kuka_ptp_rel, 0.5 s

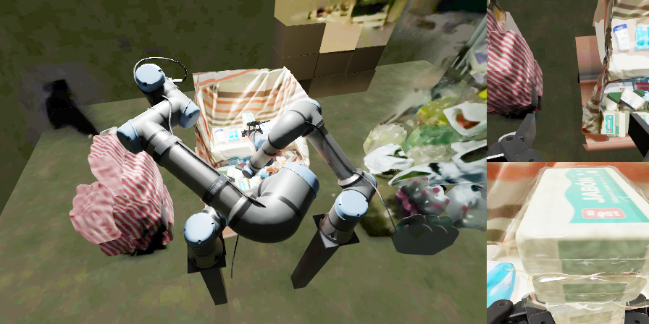R joints -49 -145 -101 36 56 17, 749 -32 41, 91 4 -42, 5 -100 0, 58. L joints -45 -53 -110 -84 70 40, 376 367 447, 50 3 -86, 2 -100 -2, 88. Camera -386 208 1004, 66 -12 -74, -17 -99 0

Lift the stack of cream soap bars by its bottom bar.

R: PTP_REL {A1 0.03, A2 -0.01, A3 -0.12, A4 0.11, A5 -0.03, A6 0.02}
R: GRIP(35.2)
